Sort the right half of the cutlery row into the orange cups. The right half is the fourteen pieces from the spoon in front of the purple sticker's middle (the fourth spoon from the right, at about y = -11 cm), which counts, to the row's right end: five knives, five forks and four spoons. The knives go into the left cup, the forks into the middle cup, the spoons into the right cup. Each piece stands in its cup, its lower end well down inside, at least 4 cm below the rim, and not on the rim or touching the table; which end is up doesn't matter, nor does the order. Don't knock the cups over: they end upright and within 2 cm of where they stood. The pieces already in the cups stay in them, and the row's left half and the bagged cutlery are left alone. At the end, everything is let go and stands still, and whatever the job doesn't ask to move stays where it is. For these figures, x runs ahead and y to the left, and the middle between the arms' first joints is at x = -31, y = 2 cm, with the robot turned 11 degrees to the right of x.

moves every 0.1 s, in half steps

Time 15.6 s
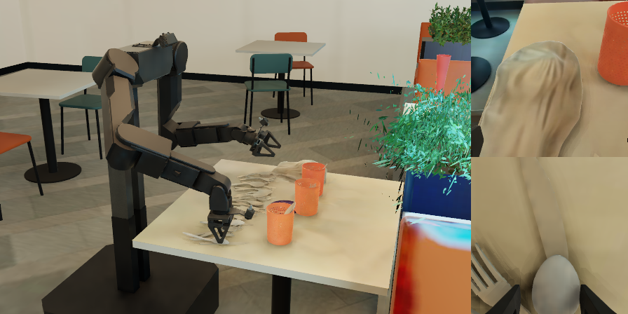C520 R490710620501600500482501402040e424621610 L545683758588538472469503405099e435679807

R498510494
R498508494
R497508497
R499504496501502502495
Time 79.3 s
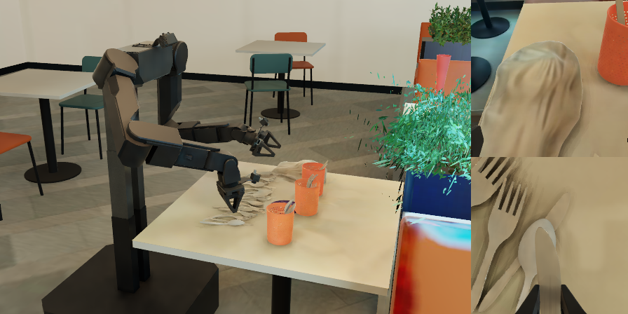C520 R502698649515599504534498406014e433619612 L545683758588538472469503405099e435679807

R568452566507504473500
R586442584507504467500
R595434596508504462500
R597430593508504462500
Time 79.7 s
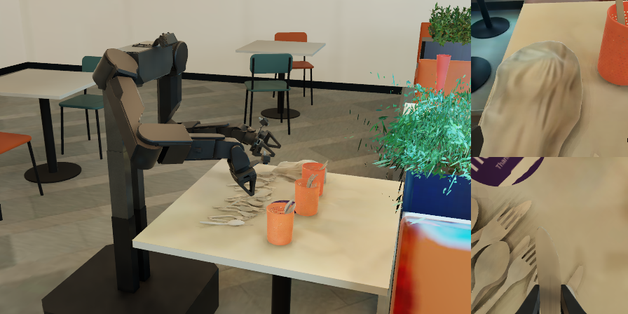C520 R518688663537593506527495404014e440623617 L545683758588538472469503405099e435679807

R598426591508504462500
R601424588508506462500e556536551
R599426588510508462500e558538559
R596434590513510463500
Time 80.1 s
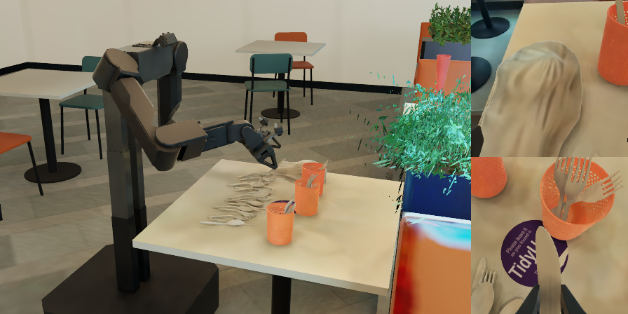C520 R539670681563577509521494402014e451628627 L545683758588538472469503405099e435679807

R586452584508508469500
R592450578507510467500
R598442576507512465500
R598444576507512467500
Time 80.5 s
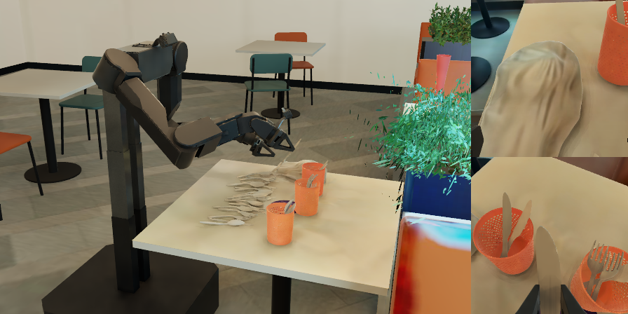C520 R556659698581558509513497401014e463633642 L545683758588538472469503405099e435679807

R598448574505510467500
R598456568506512469500e554514603
R588484556506512476500e543518600
R577510553507512481500
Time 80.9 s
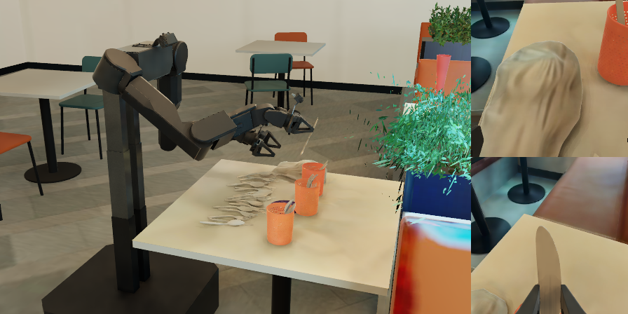C520 R575647714594535506507500400014e473635661 L545683758588538472469503405099e435679807

R550554532500510492500
R532578518499508498500
R512588497499506502500
R499590490498504507500
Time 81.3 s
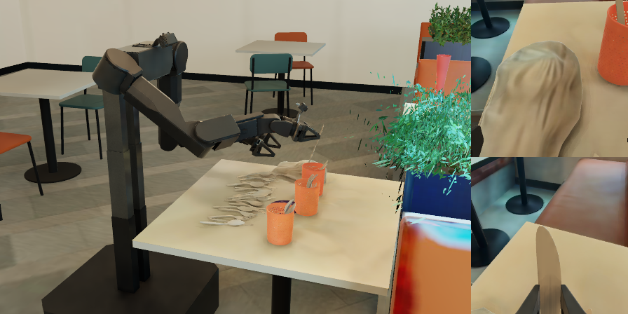C520 R581657718595530504504500400014e475638672 L545683758588538472469503405099e435679807

R493582490498502507500
R491574496
R490568503
R490568503
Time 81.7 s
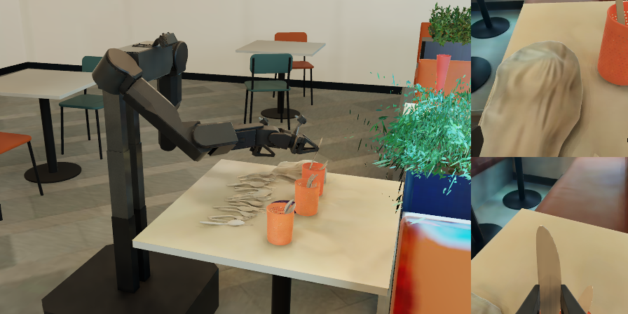C520 R580668717595530503504500400014e473642673 L545683758588538472469503405099e435679807

R492560500
R493554498
R494542500
R492536502
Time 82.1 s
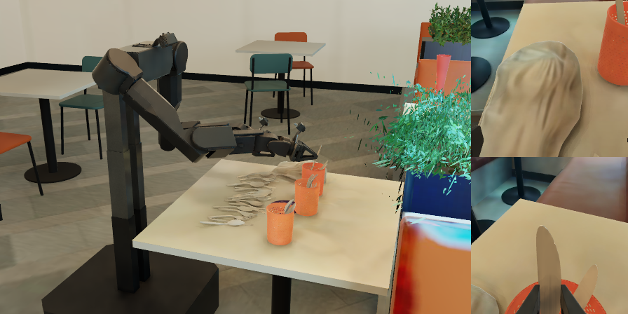C520 R579675717595531503503499400014e472644675 L545683758588538472469503405099e435679807

R495524504
R497520503
R497514505
R497512503
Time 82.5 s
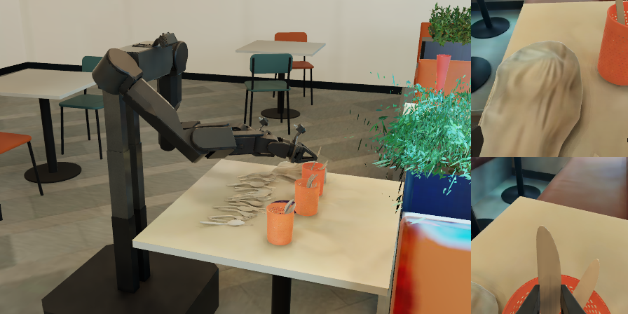C520 R579677717595531503503499400014e472645675 L545683758588538472469503405099e435679807

R497512503
R497512503
R497510503
R497508503
R498504501
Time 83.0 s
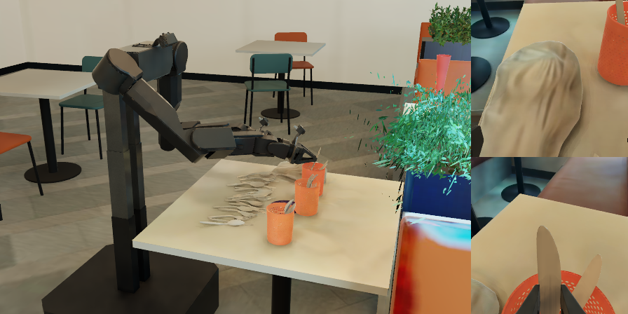C520 R579678717595532503503500400014e472645676 L545683758588538472469503405099e435679807

hold
hold
hold
R499496504500500500514
R500492508500500500510
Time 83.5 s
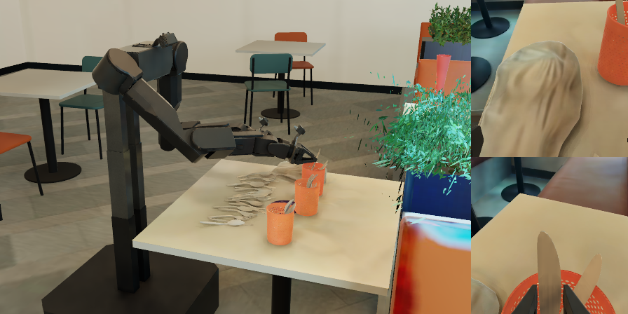C520 R579678717595532503503500400020e471645675 L545683758588538472469503405099e435679807

R478478510501500502509
R457466508502500506500
R434448508500496516500
R425444492498498530500
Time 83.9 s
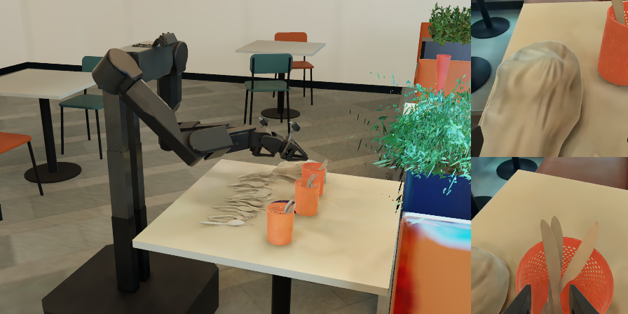C520 R568677718587549500500501400026e469646671 L545683758588538472469503405099e435679807

R424440480500496531500
R425438471500496529500
R431458447498498532500
R436484433499498534500
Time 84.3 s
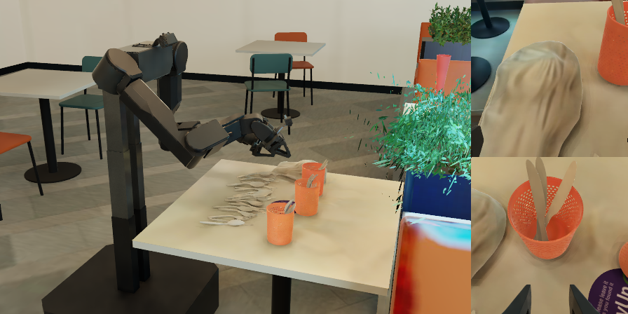C520 R551673713569573502500503400026e468641658 L545683758588538472469503405099e435679807

R439500422498500536500
R439504417498502536500
R442504419498502536500
R442504421498502538500
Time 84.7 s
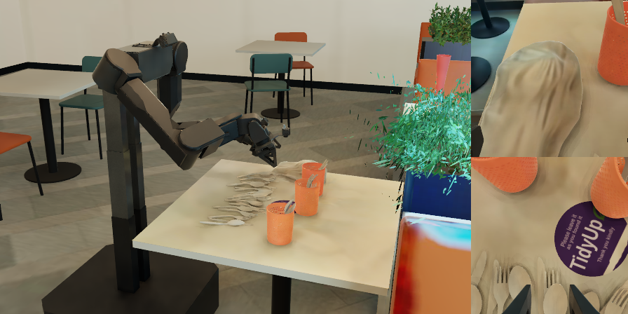C520 R536678699542591502498503400026e464636646 L545683758588538472469503405099e435679807

R444506418496502538500
R445506416496502537500
R443508414496502538500
R442510412497504540500e486440444
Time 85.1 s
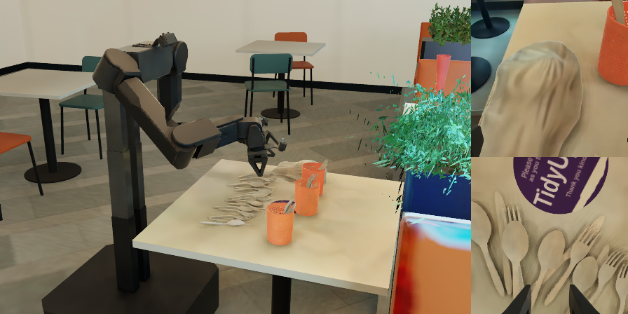C520 R522682687510599504497504400026e461630637 L545683758588538472469503405099e435679807

R444512412496506538500e489434447
R449508400490504538500
R443516406495506541500
R446518409494506539500
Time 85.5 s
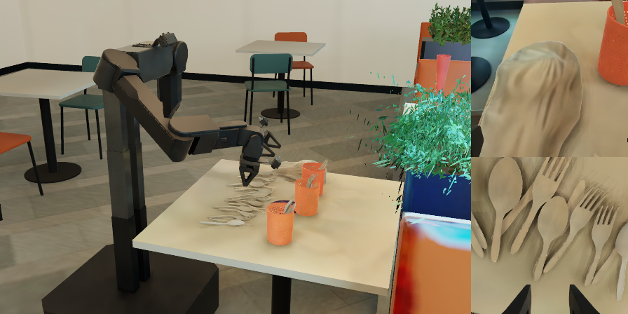C520 R510686676482598505496504400026e459621630 L545683758588538472469503405099e435679807

R445520401491504519500
R446524395490504503500
R436540414e444482449
R441552444e462486467
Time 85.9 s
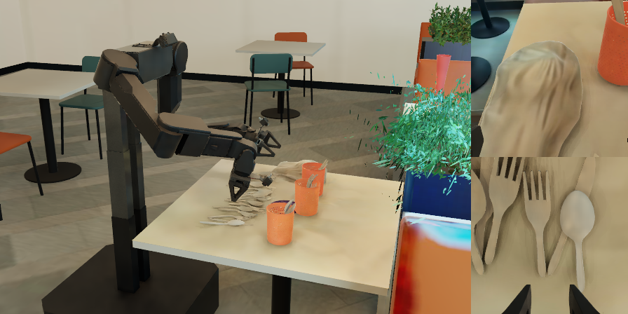C520 R500693659474597503492501400026e452615622 L545683758588538472469503405099e435679807

R465548481
R492542500
R499542511
R505540519e527506522
